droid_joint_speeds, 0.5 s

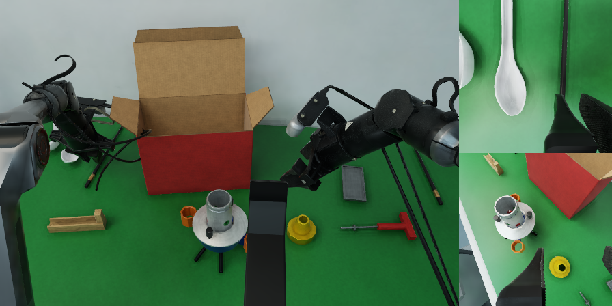R joints 21 87 -67 33 48 -56, 323 -87 212, 31 54 -79, 87 -50 0, 72. L joints 10 126 -96 -7 50 21, 486 360 49, 25 -4 -97, -17 -99 -1, 22. Camera -196 11 752, 71 3 -70, 5 -100 0

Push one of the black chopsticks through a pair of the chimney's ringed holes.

[0.00, 0.00, 0.00, 0.00, 0.00, 0.00, 0.27, -0.01, 0.14, -0.02, -0.01, -0.12, 0.01, 0.78]
